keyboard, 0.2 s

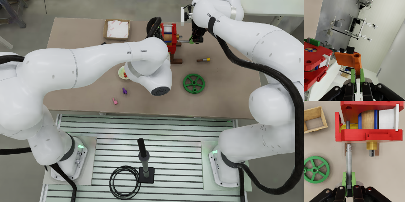R 204 889 689, -26 97 0, 1 0 100, 10. L 32 785 678, -2 16 99, -42 -90 14, 12. Camera 1076, 1 92 38, 100 -1 0

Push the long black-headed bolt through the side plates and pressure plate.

R> x10 L> d14 f2 s9 e6 j6 x12
